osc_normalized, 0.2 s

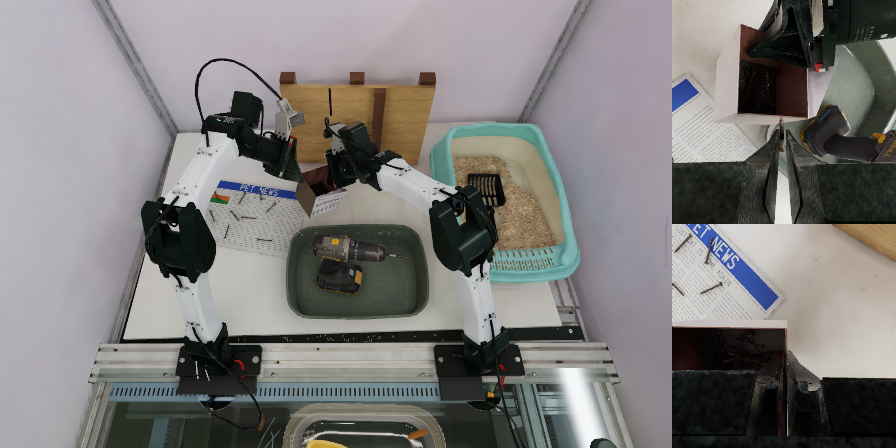R 458 42 122, 52 56 -65, 54 -80 -25, 3. L 403 114 209, 20 -72 -66, -67 -59 44, 5. Camera -177 -3 949, 51 3 -86, 0 -100 -3

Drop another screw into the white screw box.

[0.000, 0.000, 0.000, 0.000, 0.000, 0.000, 1.00, 0.083, -0.081, -0.014, -0.060, -0.094, -0.181, 1.00]
